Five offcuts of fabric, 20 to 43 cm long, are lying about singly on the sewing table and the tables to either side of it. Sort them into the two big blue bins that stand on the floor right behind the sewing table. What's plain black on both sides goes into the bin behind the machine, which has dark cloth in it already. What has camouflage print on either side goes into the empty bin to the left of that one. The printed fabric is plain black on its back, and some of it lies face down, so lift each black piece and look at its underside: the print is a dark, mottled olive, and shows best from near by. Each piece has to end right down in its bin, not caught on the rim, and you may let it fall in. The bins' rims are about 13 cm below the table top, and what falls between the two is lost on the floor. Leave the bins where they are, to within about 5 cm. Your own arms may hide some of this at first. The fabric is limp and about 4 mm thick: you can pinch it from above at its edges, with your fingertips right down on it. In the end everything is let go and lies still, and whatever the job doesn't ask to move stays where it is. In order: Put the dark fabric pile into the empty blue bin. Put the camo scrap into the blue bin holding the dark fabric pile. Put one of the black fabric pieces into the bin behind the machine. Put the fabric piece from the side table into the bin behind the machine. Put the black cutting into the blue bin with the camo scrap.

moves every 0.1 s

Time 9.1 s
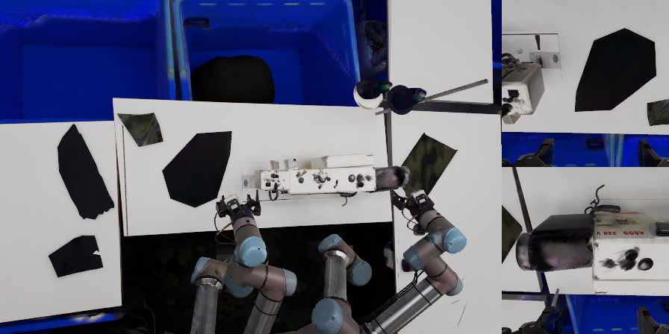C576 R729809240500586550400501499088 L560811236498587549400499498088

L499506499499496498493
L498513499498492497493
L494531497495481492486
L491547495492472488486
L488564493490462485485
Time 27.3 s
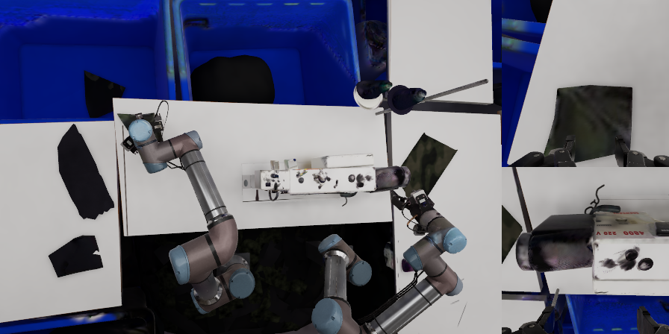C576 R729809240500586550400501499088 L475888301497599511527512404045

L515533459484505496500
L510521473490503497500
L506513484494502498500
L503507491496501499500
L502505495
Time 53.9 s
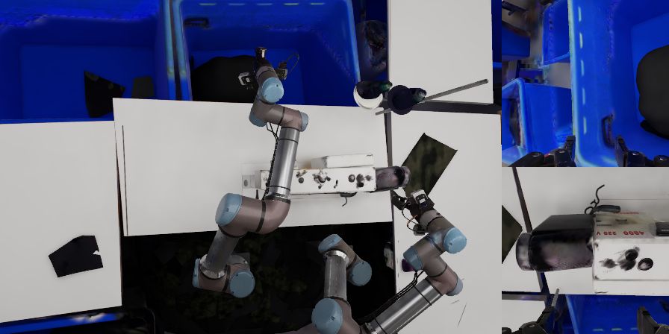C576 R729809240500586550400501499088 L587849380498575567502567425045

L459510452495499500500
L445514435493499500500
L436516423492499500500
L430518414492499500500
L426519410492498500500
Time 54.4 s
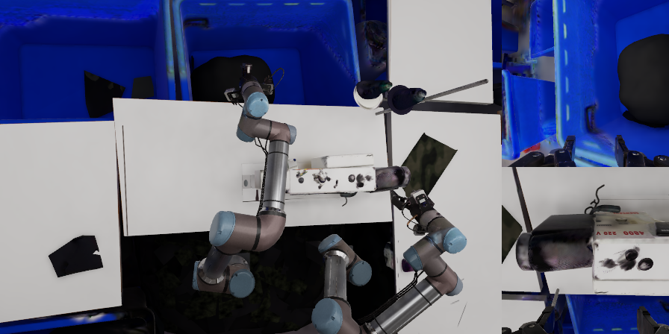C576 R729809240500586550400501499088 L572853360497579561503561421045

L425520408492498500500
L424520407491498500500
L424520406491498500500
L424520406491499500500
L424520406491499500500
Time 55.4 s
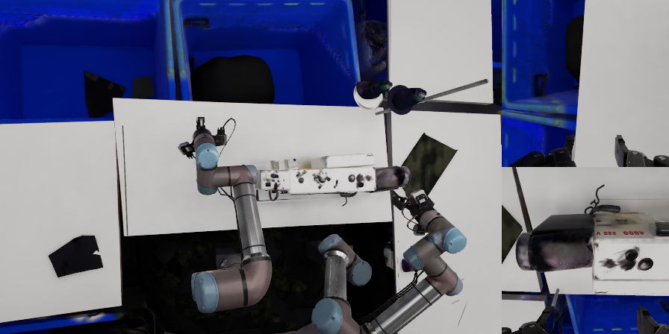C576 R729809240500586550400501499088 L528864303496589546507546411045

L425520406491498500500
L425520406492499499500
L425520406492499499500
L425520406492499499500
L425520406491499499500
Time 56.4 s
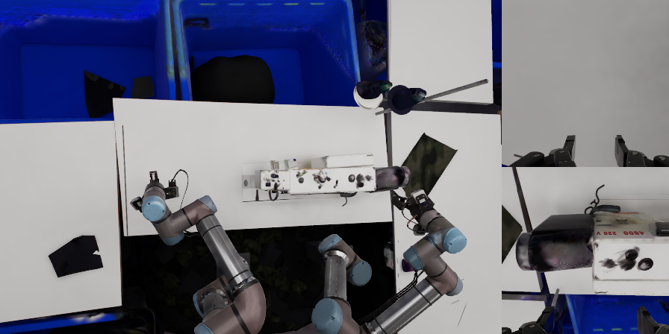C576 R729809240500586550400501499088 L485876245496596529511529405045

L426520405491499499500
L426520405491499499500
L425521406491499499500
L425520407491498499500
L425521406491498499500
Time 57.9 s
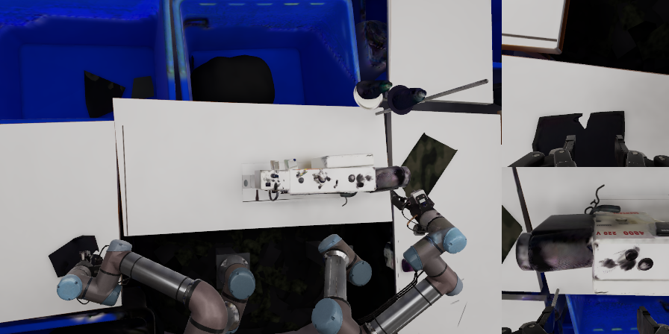C576 R729809240500586550400501499088 L421892161499600503516503401045

L464511454496499499500
L477507470
L487505482
L493503490
L497503495
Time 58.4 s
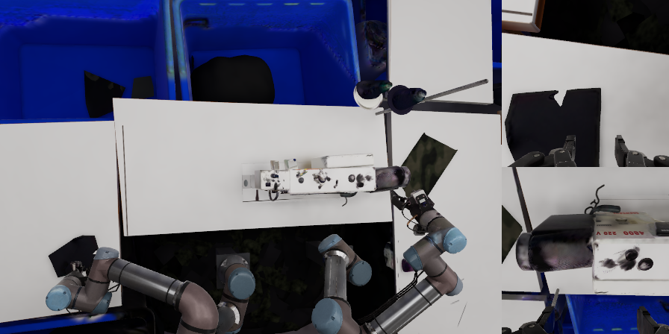C576 R729809240500586550400501499088 L415894151500600500517500401045

L499502497
L500502498
hold
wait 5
L501507500
L503515498
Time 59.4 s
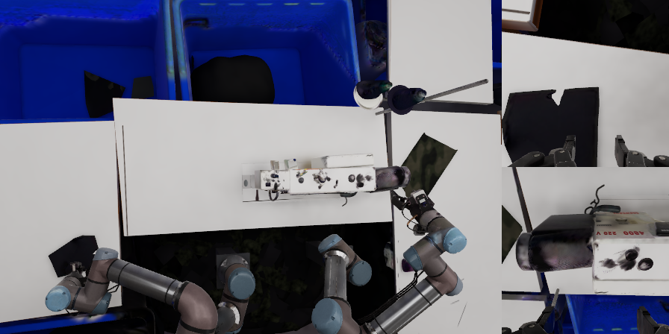C576 R729809240500586550400501499088 L414895151500600500517500401045

L504530497
L506544496
L505544496
L504541497
L502532498
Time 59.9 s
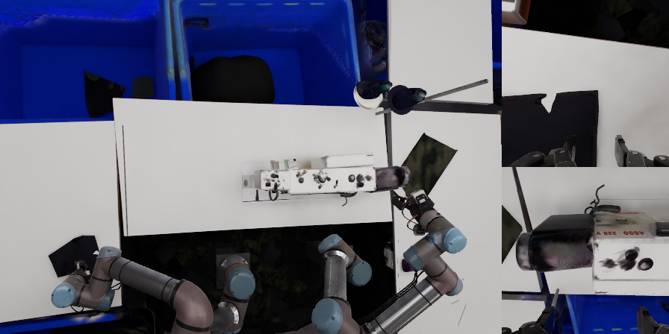C576 R729809240500586550400501499088 L416906150500600500517500401045

L501525499
L501517500500500500495
L501511500500500500495
L500506500500500500483
L500504500500500500483
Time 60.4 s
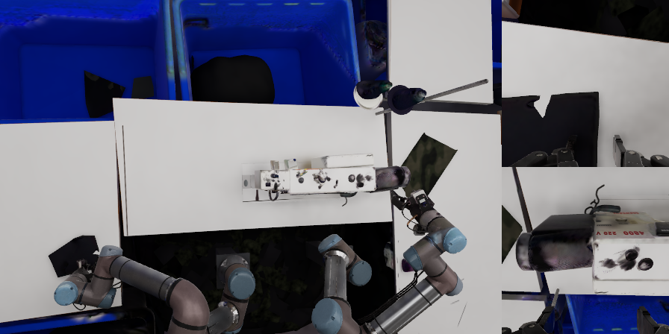C576 R729809240500586550400501499088 L416911150500600500517500401040

L500502500500500500476
L500501500500500500476
L500501500500500500470
L500500500500500500472
L500500500500500500481
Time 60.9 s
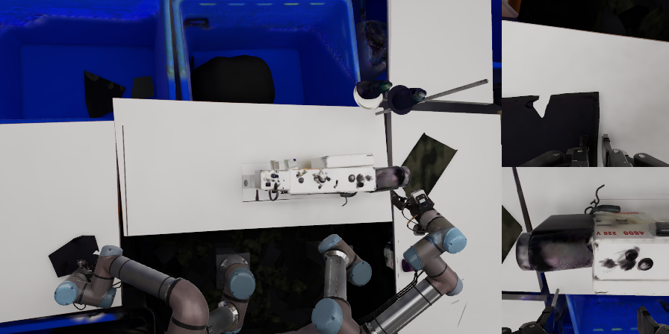C576 R729809240500586550400501499088 L416912150500600500517500401012

L500500500500500500484
L500500500500500500492
L500500500500500500492
L500494503504500501492
L499487505508500501492
L496472512519496503492
L492457518528492505492
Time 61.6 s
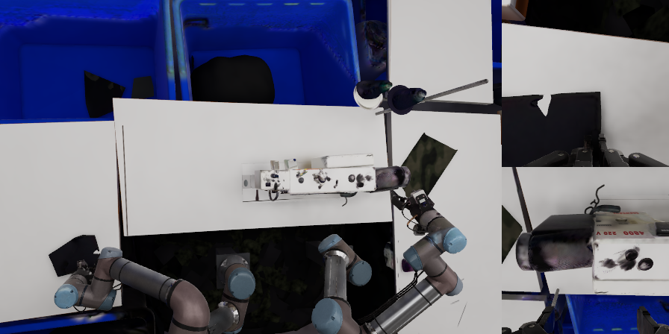C576 R729809240500586550400501499088 L416910150500600504517504402009

L486449524536485508492
L481443527542480510492
L475444528543474513492
L472446528543470515492
L470451526541466518492
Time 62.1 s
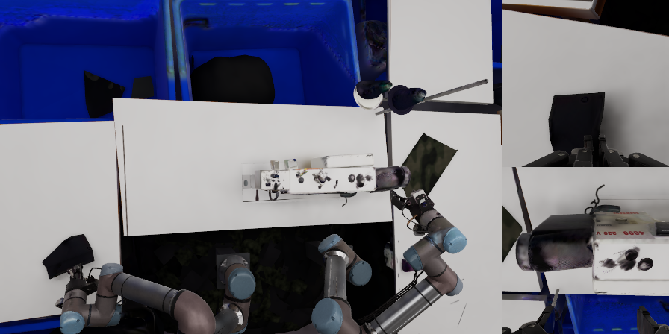C576 R729809240500586550400501499088 L409895159480588543535547419009

L469455524539464519492
L472462520533466519492
L476469517528469518492
L482477513521475515492
L486483510515481512492
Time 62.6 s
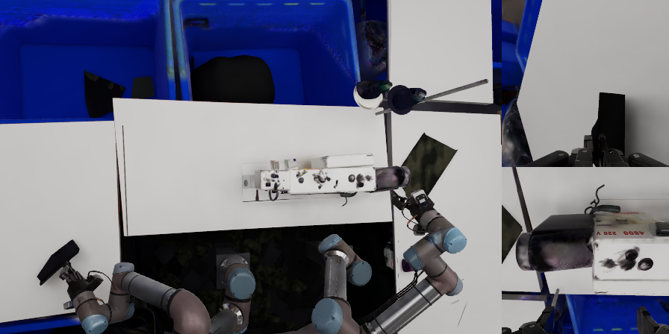C576 R729809240500586550400501499088 L400884164447564555544577453009

L491489507510488507492
L495493504506493504492
L498496502503496502492
L499498501
hold
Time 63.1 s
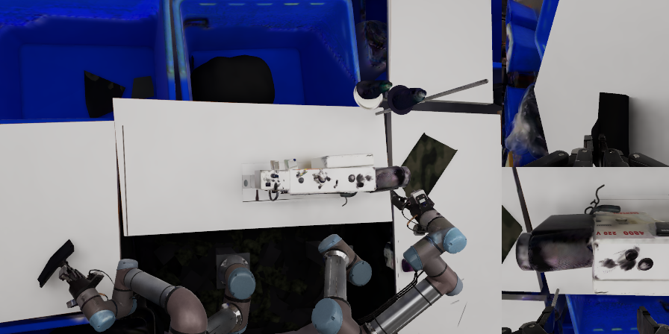C576 R729809240500586550400501499088 L398882165439558554543582461009

hold
hold
hold
hold
hold
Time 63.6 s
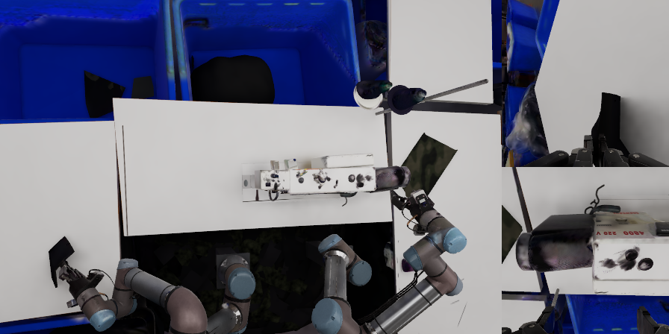C576 R729809240500586550400501499088 L398882165439558554543582462009

hold
hold
hold
L506498507501502500492
L512496513501503501492
L528489531502506502492
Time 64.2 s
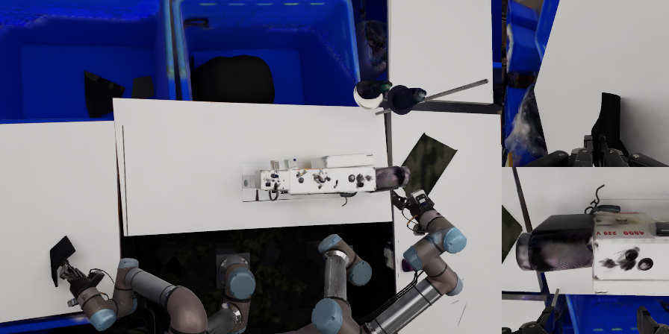C576 R729809240500586550400501499088 L400882167440558555543582461009

L542482547502509503492
L556476564503512503492
L567473575504514503492
L573471582504515503492
L578471586504515503492
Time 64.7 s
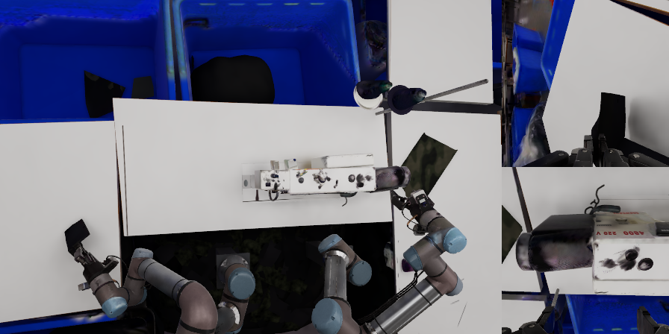C576 R729809240500586550400501499088 L413877184444555563537584459009

L580471588504516503492
L581472589504516503492
L581474589504516502492
L582475589503516502492
L582477589503516502492
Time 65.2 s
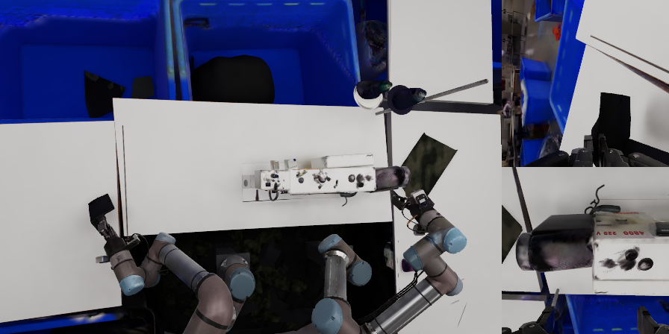C576 R729809240500586550400501499088 L438868215456551574526586457009

L582478590503516502492
L582480590502516501492
L583481590502516501492
L583483590502517501492
L583484590501517500492
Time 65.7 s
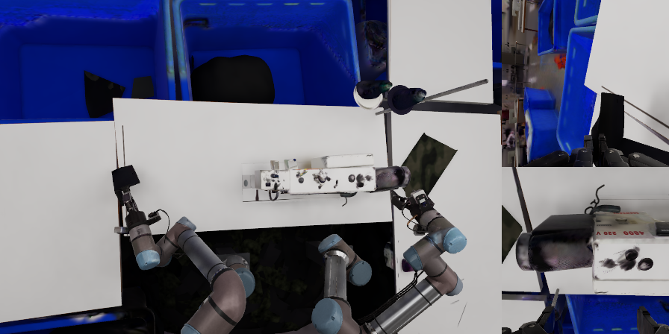C576 R729809240500586550400501499088 L459863240467549581519587455009

L583486590501517500492
L583487590501516500492
R507505498499498499494 L583488591500516500492
R513509496499496497494 L583489591500516500492
R532522490496490494487 L584491591500516500492
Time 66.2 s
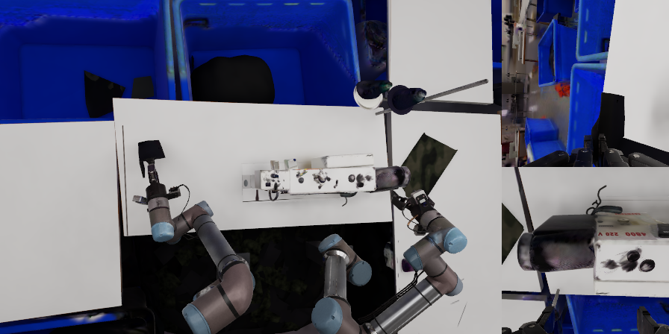C576 R730809240501586550400502498088 L483859269481548586510588453009

R549535485494485491487 L584493591499516500492
R566547480492479488486 L584495591499516500492
R579556476491475486487 L584496591498516500492
R586562474490472485487 L584497591498516500492
R590565472489471485487 L584497591498516500492
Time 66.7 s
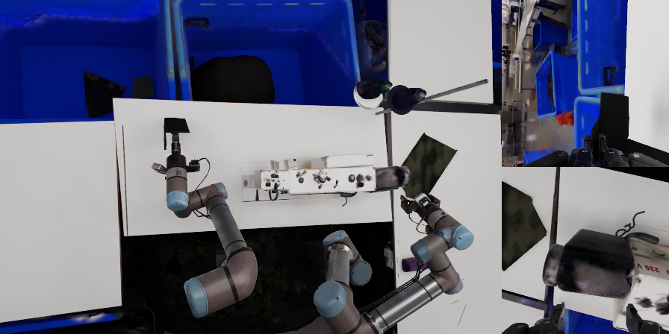C576 R750823235502590544404514475068 L509858300498550587501587450009

R592568472488470485487 L584498591498516500492
R592570472488469486487 L584499591498516500492
R591572473487469487486 L583500591498516500492
R590574474486468488488 L583500591498516501492
R588578476485468490489 L584501591497516501492
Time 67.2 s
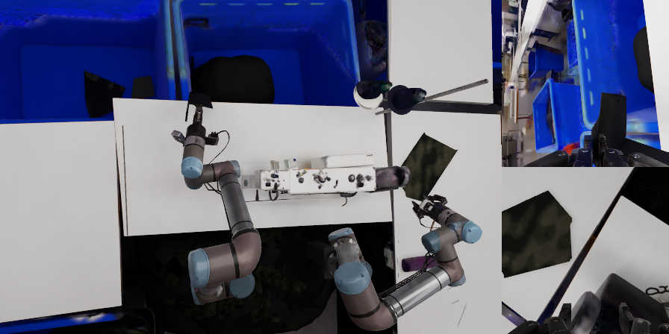C576 R778844229504594533420523444052 L532858329512552585493585449009

R586581479484468491490 L584501591497516501492
R583585483483468493500 L584501590497516501492
R580588486483468494500 L584502590497516501492
R574591490482468496500 L583502589497516501492
R571592494481468498500 L583502589497516501492
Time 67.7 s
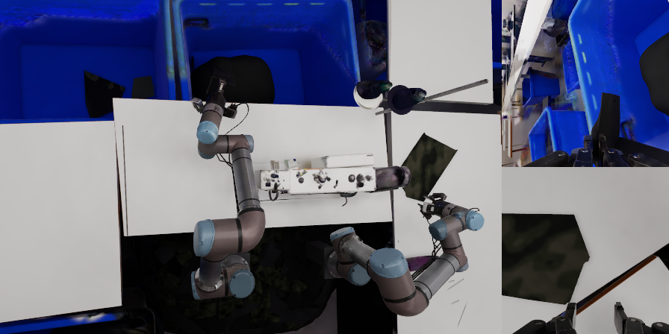C576 R803869225503598518445516418045 L556859357525555580483584448009

R561586497482471500500 L575502581497515501492
R552580500484474501500 L568502573498514501492
R540563502487480501500 L553502556498511501492
R529549502490485502500 L541501543499508500492
R519531502494491501500 L527501527499505500492
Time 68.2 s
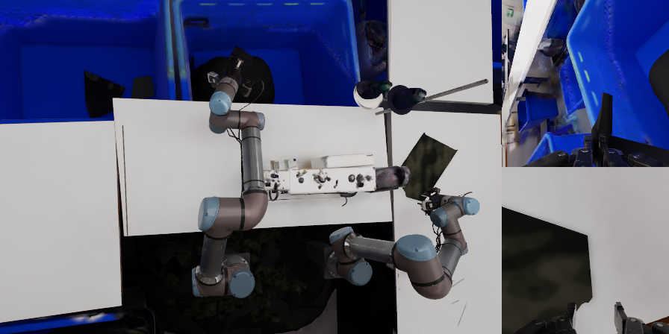C576 R817890225501600503466503406045 L573859377534557574476582448009

R511519501496495501500 L516500516
R506510501498497500500 L509500509
R503505500 L504500504
R502502500 L502500502
hold
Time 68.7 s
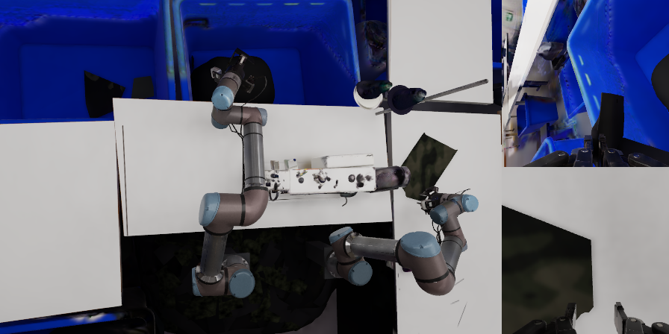C576 R820895226500600500471500404045 L577860382536557573475582448009

hold
hold
hold
hold
hold
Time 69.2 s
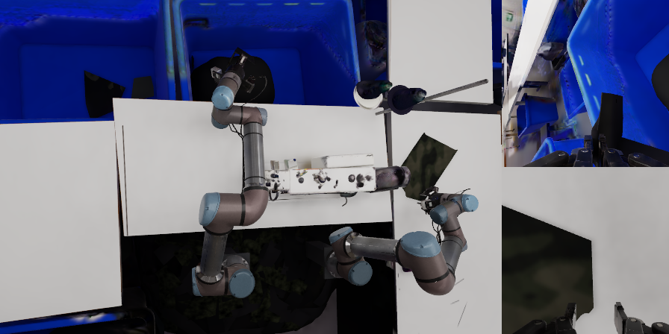C576 R820895226500600500471500404045 L577860382536557573475582448009

hold
hold
hold
L500498500
L500498500
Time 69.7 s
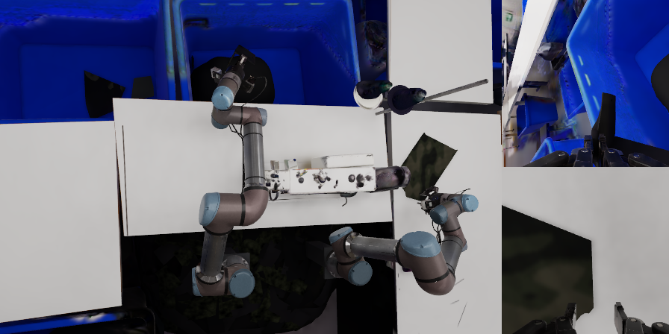C576 R820895226500600500471500404045 L577860382536558573475582448009

L500498500
hold
hold
hold
hold
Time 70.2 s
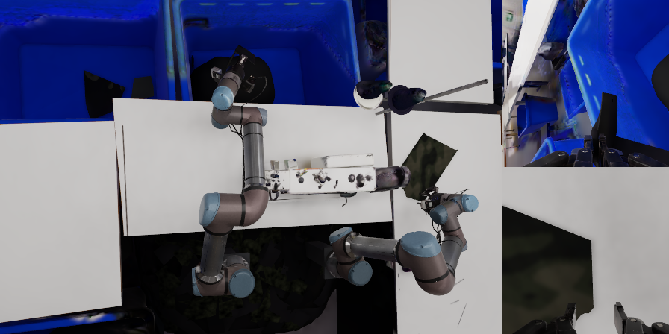C576 R820895226500600500471500404045 L577859382536557573475582449009

hold
hold
hold
hold
hold
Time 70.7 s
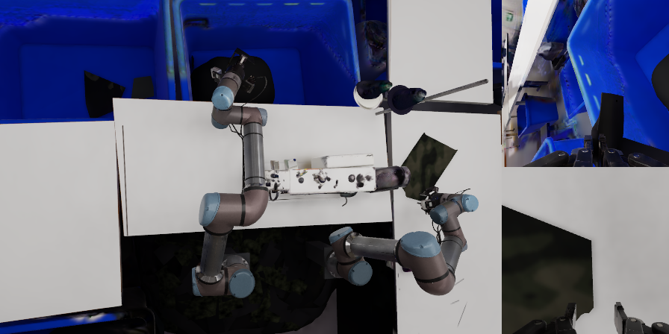C576 R820895226500600500471500404045 L577859382536557573475582448009

hold
hold
hold
hold
hold
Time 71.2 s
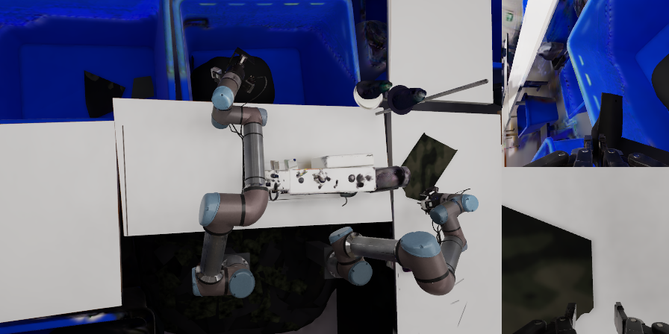C576 R820895226500600500471500404045 L577859382536557573475582448009

hold
hold
hold
hold
hold
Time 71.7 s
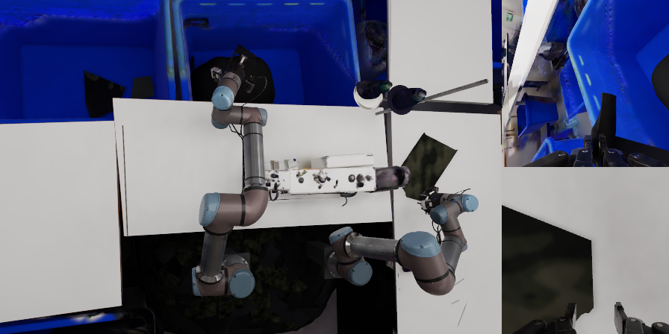C576 R820895226500600500471500404045 L577859382536557573475582448009

hold
hold
hold
hold
hold
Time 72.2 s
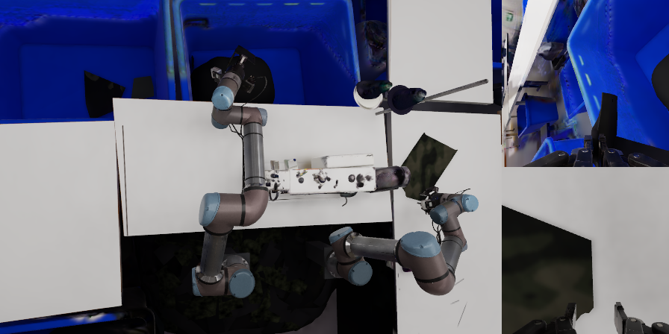C576 R820895226500600500471500404045 L577859382536557573475582448009

hold
hold
hold
hold
hold
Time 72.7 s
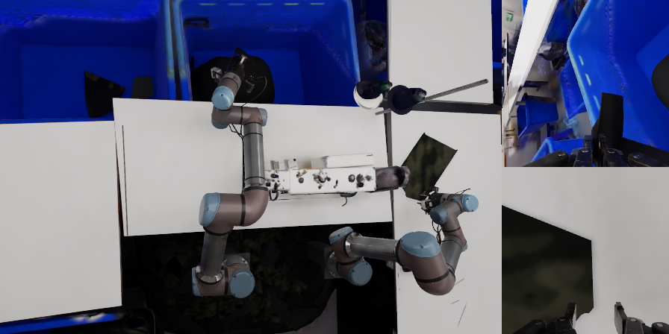C576 R820895226500600500471500404045 L577859382536557573475582448009

hold
hold
hold
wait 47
L499499500500500500537
L499498499500500500537
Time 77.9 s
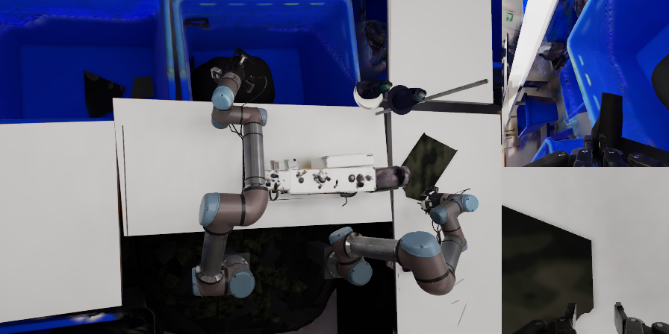C576 R820895226500600500471500404045 L577860382536557573475582448009

L498497497500500500537
L497496496500500500537
L497496496500500500526
L497496497500500500513
L498497498
